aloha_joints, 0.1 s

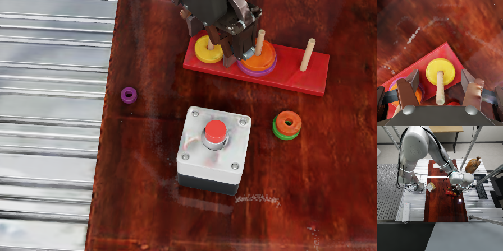R joints -2 -38 2 108 -7 52 -40, 591 -119 23, -5 -5 -100, 72 -69 0, 58. Camera 597 267 552, 3 -45 -89, -100 -7 0
[-0.029, -0.657, 0.029, 1.878, -0.121, 0.909, -0.704, 0.62]

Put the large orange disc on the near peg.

[-0.029, -0.655, 0.030, 1.874, -0.121, 0.905, -0.704, 0.61]
